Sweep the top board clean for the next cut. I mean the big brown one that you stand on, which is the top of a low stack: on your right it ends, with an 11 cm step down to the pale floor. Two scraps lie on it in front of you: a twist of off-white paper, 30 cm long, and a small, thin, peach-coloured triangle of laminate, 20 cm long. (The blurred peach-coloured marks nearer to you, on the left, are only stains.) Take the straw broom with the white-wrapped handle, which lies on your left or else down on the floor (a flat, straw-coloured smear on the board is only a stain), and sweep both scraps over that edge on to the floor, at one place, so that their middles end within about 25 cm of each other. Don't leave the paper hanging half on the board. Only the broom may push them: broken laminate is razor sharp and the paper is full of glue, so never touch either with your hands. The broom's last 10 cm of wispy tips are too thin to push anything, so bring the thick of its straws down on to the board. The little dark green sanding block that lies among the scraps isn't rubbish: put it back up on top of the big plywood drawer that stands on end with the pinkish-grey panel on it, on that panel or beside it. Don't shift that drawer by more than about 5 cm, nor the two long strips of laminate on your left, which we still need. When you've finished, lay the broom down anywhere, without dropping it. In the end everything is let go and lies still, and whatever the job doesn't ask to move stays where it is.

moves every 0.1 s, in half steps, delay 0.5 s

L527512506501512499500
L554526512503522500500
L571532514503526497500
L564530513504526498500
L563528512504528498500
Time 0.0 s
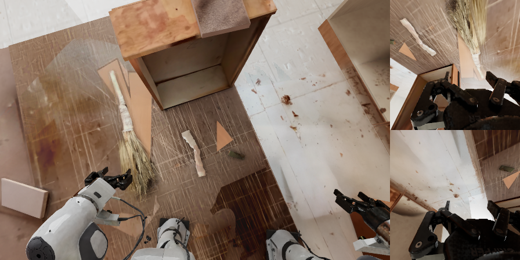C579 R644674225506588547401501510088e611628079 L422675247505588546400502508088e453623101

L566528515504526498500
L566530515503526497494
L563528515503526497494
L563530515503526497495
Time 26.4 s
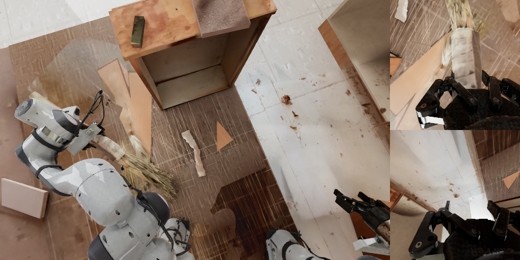C579 R644674225506588547401501510088e611628079 L382708277517597481439495421065e456622207

L505498439501476501490
L503498435500470503490
L506500443501474501490
L505498439503474500490
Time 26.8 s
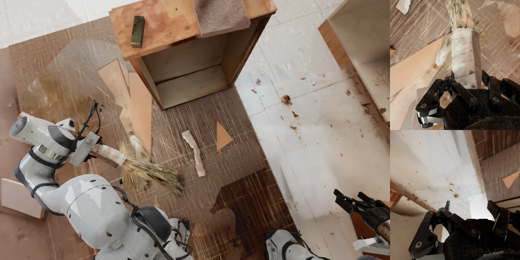C579 R644674225506588547401501510088e611628079 L382709265519597485456494410065e458615198

L502498436500470503490e459474385
L506502443500476500490
L499496439503476500490
L502502436499472501490e459502383
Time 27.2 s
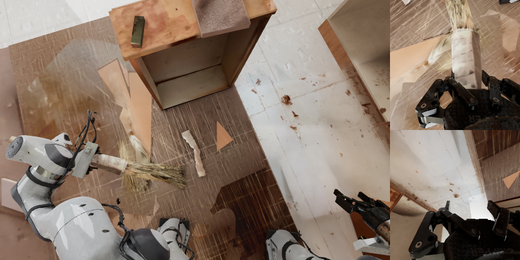C579 R644674225506588547401501510088e611628079 L383709251521597490477495403065e457608183

L508504447500476503490e465506388
L505502442504474501490
L499502434501470501490
L507502446499476501490
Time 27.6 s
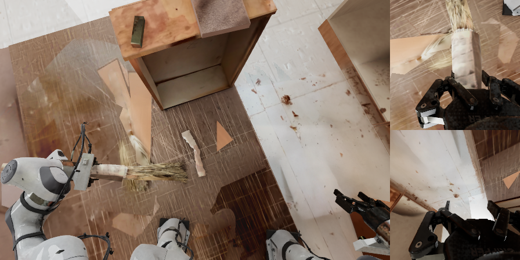C579 R644674225506588547401501510088e611628079 L383709240521598494495495400065e451604164

L505508445500476503490
L503516440499472504490
L505518447500476506490
L508536461500484508490
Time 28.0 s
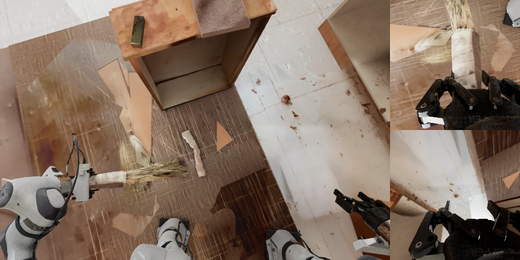C579 R644674225506588547401501510088e611628079 L383709228521598498515495401065e446606144

L509556476495486514490
L511570480494488516490
L508568488495494514490
L504556496495498512490
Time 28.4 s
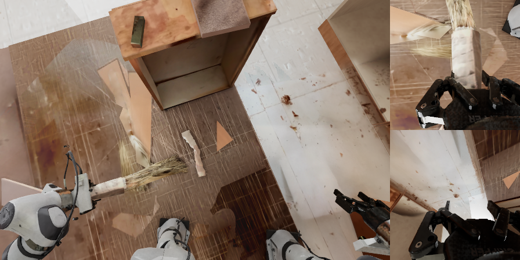C579 R644674225506588547401501510088e611628079 L384711216519598502533495406065e449607132

L506550503495500512490
L504540504496500507490
L503530500497498506490
L500524497497498506490
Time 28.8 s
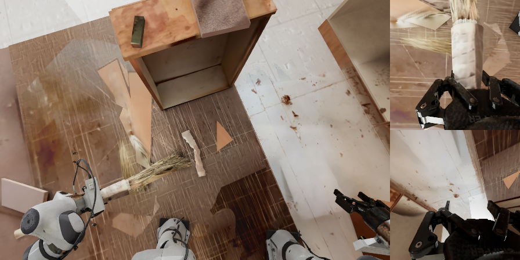C579 R644674225506588547401501510088e611628079 L386723210510600500542496409065e452608129

L500522500
L503518500497500503490
L500516500
L501516501497500503490
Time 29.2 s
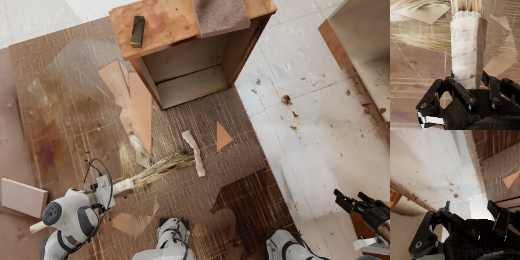C579 R644674225506588547401501510088e611628079 L387732211503600497543496410065e452606134

L503516500
L501514499500500503490
L500508500
L499504499
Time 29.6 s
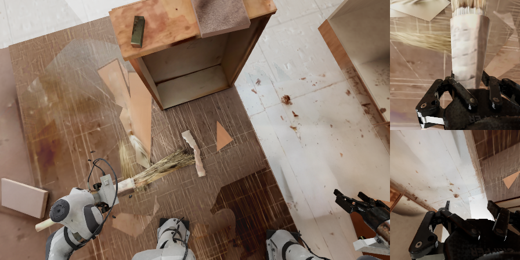C579 R644674225506588547401501510088e611628079 L387736211500600496543496410065e452605138

hold
hold
hold
L524502512497500503490
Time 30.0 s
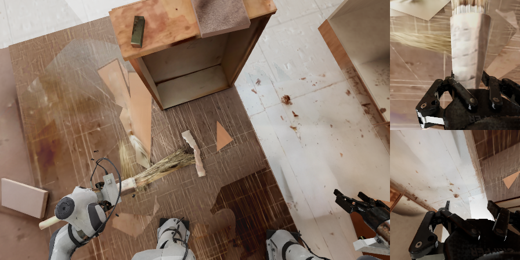C579 R644674225506588547401501510088e611628079 L388738211499600495543496410065e451605140

L552504526497500506490
L571504538496500507490
L568502533
L562498527
L566498526
L568498527
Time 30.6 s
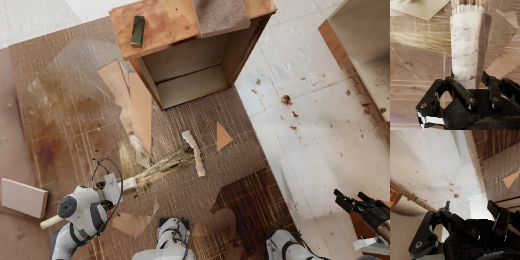C579 R644674225506588547401501510088e611628079 L390739212497600494543496410065e452605141

L568498530
L569498529
L568498527500500500490
L568496527
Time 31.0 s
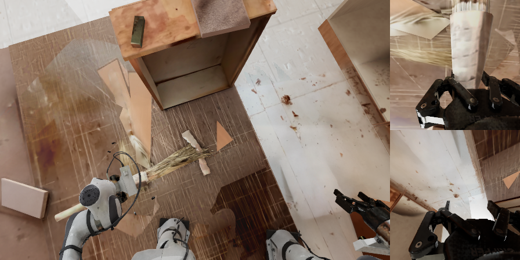C579 R644674225506588547401501510088e611628079 L406740220494600493543496410065e453604141

L568496530
L568498530
L566500529499500501490
L565500527
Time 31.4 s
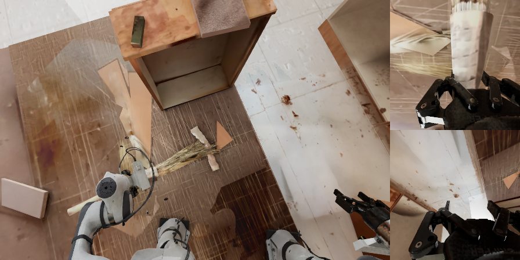C579 R644674225506588547401501510088e611628079 L419740226494600493543496410065e454604141

L566500529
L565500530
L565500530
L566500532
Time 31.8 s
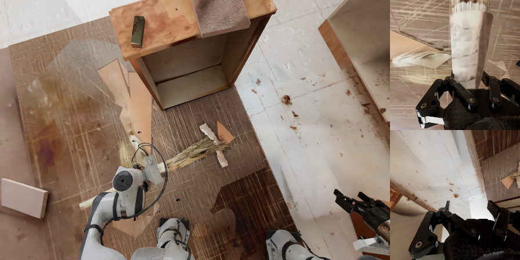C579 R644674225506588547401501510088e611628079 L433740233494600493543497410065e455604144

L565500530
L565498530
L566498532
L566500532
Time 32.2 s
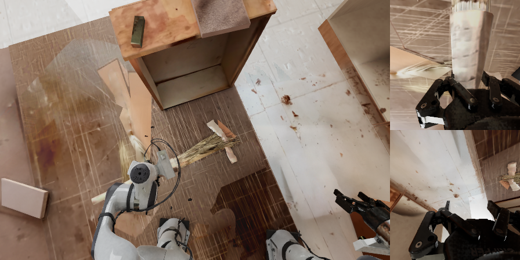C579 R644674225506588547401501510088e611628079 L446740239493600493542497409065e456603149

L565500530499498501490
L565500530
L566498529
L566500529
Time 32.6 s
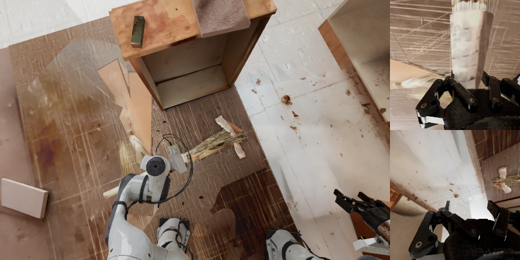C579 R644674225506588547401501510088e611628079 L458740244493600493542497409065e459602155

L565500530
L565500530
L566498529
L565498527
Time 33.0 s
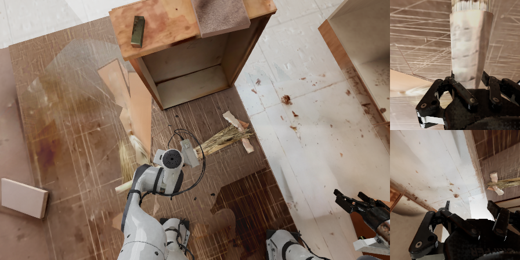C579 R644674225506588547401501510088e611628079 L472740251492599493543497410065e463602162

L562498527497500500490
L552498524
L540498518
L532498513
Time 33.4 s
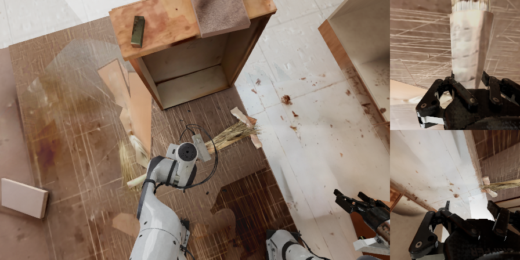C579 R644674225506588547401501510088e611628079 L485740257492599493543497410065e468603169

L526498510
L523498510
L520498508
L517498505
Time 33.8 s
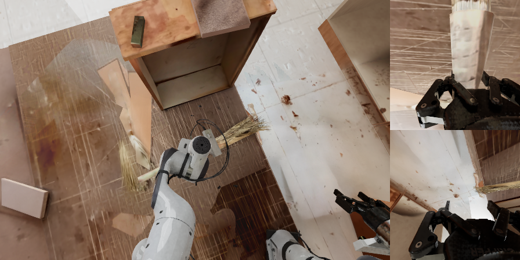C579 R644674225506588547401501510088e611628079 L497740262492599493543497410065e474605175

L516498504
L514498505
L514498505
L513498504
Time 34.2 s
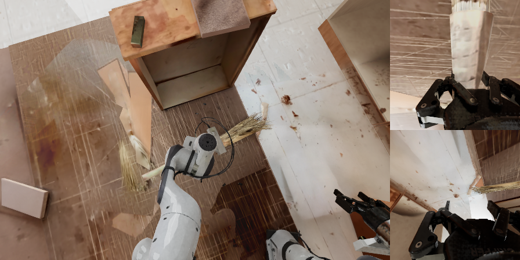C579 R644674225506588547401501510088e611628079 L503740265492599493543497410065e476606178

L507498501
L503498500
hold
hold
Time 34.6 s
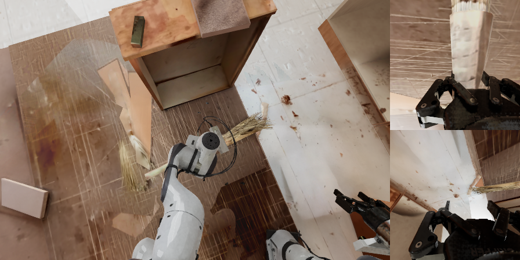C579 R644674225506588547401501510088e611628079 L505740266492599493543497410065e477606179

L474504487
L448512474
L429516464501500499490
L432516467503502497490
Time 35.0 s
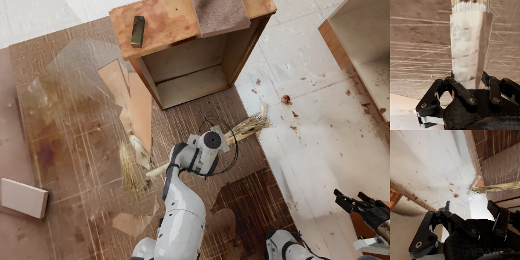C579 R644674225506588547401501510088e611628079 L506740266492599493543497410065e478607180

L439518468503502497490
L438520470503502497490
L442528471504502496490
L447536472503500494490
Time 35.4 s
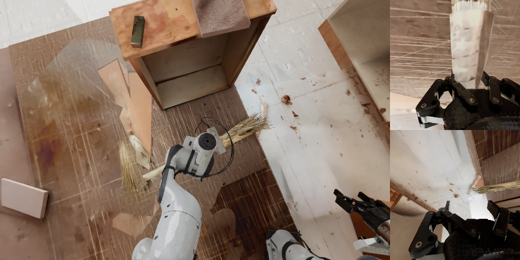C579 R644674225506588547401501510088e611628079 L500742263492599492543496410065e476606178

L451544473503500494490
L457552479503502494490
L464560483505502494490
L470564486504502493490
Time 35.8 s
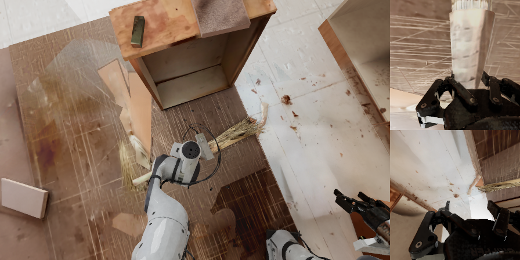C579 R644674225506588547401501510088e611628079 L487746257494600493542496410065e471604174

L481562491
L490558496
L501538501
L501516501
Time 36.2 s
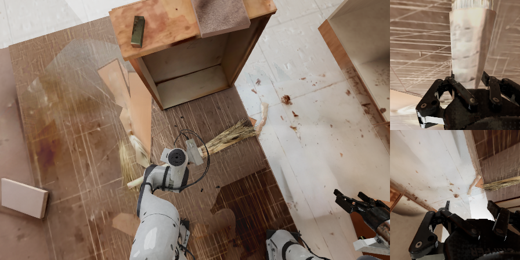C579 R644674225506588547401501510088e611628079 L477755252498600495542496409065e470605177

hold
L499496499
L500498497500500500524
L500498497500500500524
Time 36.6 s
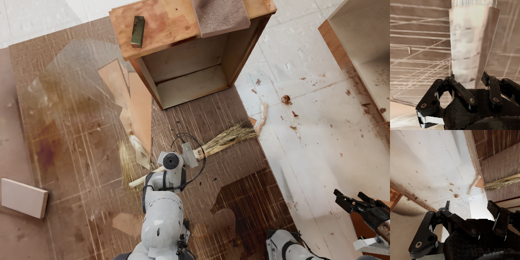C579 R644674225506588547401501510088e611628079 L473767250501600496541496409065e474609186

L500498497500500500524
L500500500500500500515
L499502499500500500506
hold
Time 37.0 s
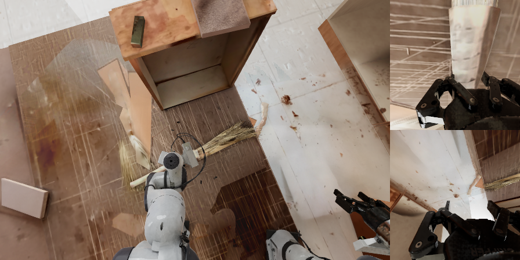C579 R644674225506588547401501510088e611628079 L473768251501600496541496409065e475610188

hold
hold
hold
hold
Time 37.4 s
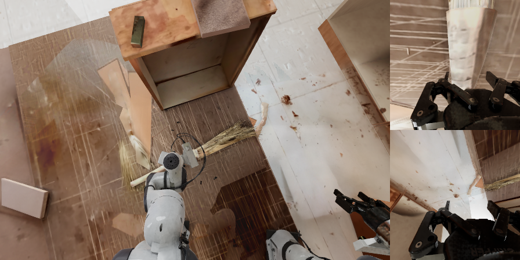C579 R644674225506588547401501510088e611628079 L473768250501600496541496409088e475609188

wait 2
L500450500
L500400500
L501364496
L497370492
L498386496
L500384497
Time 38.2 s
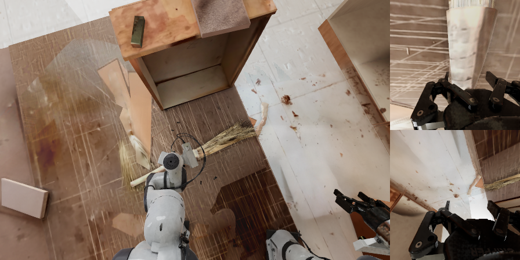C579 R644674225506588547401501510088e611628079 L473766251501600497541497409088e472608182

L498428496
L497478494
L500514497
L501506501
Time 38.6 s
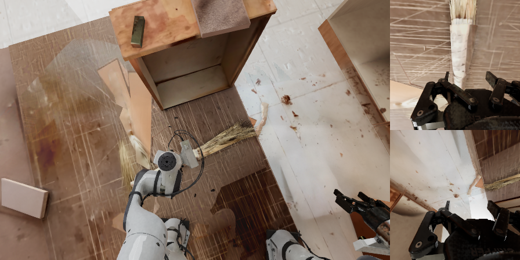C579 R644674225506588547401501510088e611628079 L473742251502600497541497409088e462603163

L501492499
L498496496
hold
hold
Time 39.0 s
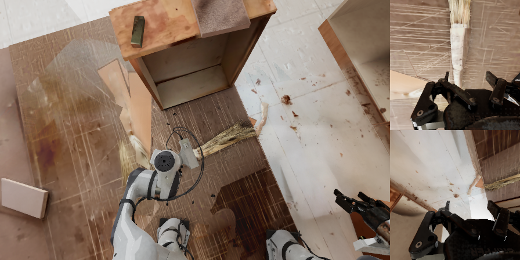C579 R644674225506588547401501510088e611628079 L473731251501600496541496409088e457603152

hold
hold
hold
hold
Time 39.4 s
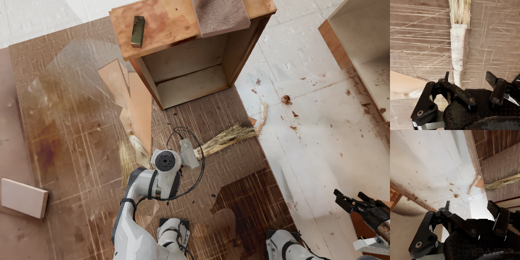C579 R644674225506588547401501510088e611628079 L473730251501600496541496409088e457603153

hold
hold
hold
hold
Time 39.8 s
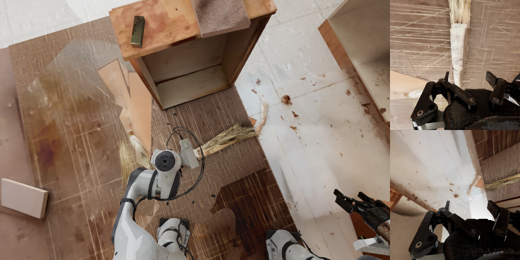C579 R644674225506588547401501510088e611628079 L473730251501600496541496409088e457603153

hold
hold
hold
hold
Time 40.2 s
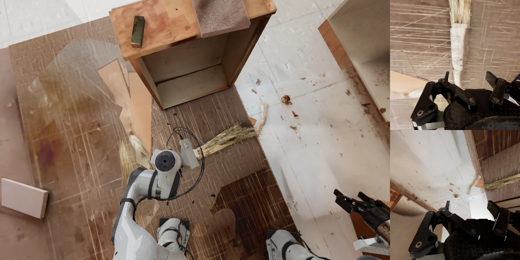C579 R644674225506588547401501510088e611628079 L473731251501600496541496409088e457603153

hold
hold
hold
hold
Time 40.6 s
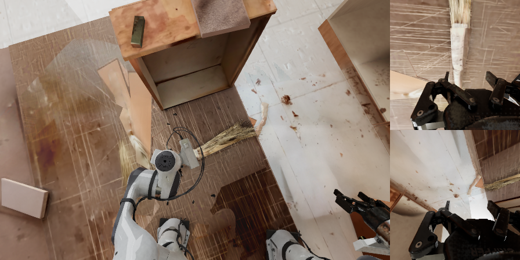C579 R644674225506588547401501510088e611628079 L473731251501600496541496409088e457603153

done
